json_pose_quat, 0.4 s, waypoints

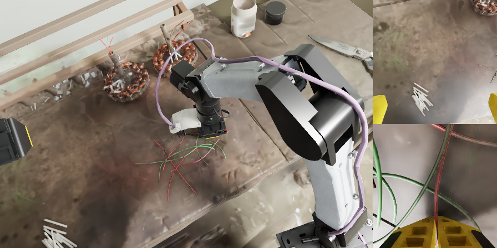R 336 -94 7, 0 0 -100, 99 -15 0, 1. L 280 296 316, 47 0 -88, 1 -100 1, 94. Camera 1 3 714, 47 -5 -88, -30 -95 -10
{"right": {"position": [0.336, -0.094, 0.007], "rotation": [0.001, 0.757, 0.653, -0.001], "gripper": 0.001}, "left": {"position": [0.280, 0.296, 0.316], "rotation": [0.005, 0.971, 0.008, 0.240], "gripper": 0.094}}

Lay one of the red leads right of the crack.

{"right": {"position": [0.333, -0.096, 0.051], "rotation": [-0.001, 0.757, 0.653, -0.010], "gripper": 0.000}}
